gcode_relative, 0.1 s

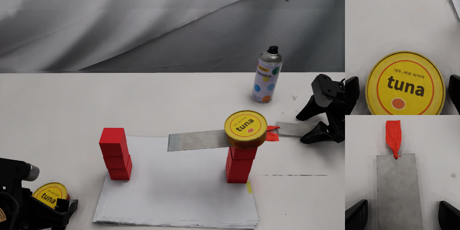R 458 -318 12, 12 55 -83, 98 -21 0, 73. L 262 258 21, 66 -11 -75, -18 -98 -1, 97. Camera 10 -13 488, 73 4 -69, 1 -100 -4

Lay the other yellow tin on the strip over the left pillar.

T1 G91 G1 X0.0 Y0.0 Z0.0 A-0.1 B0.0 C0.1 S71.7
T2 G91 G1 X0.0 Y0.0 Z0.0 A0.0 B0.0 C0.0 S97.7
